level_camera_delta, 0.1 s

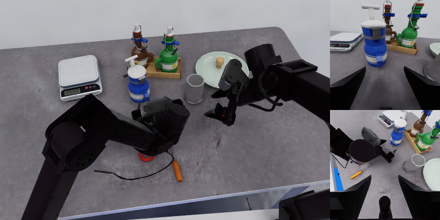R 128 554 437, -62 74 26, 38 -1 93, 68. L -42 669 537, -28 29 92, 96 -2 30, 87. Camera 717, 0 80 60, 100 0 0

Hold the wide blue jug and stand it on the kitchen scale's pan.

R500510483498499496501 L485506513498478501501
